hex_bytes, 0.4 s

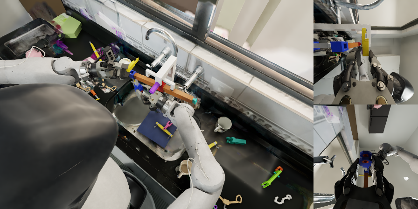R -84 727 452, -83 -9 55, -55 1 -84, 35. L -120 559 441, 99 -10 -3, -10 -99 5, 17. Camera 931, 0 89 45, 100 0 0

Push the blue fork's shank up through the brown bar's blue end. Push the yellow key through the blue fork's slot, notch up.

8078058027FA80A7FACCD7CF83286C7B47F67F8FFF
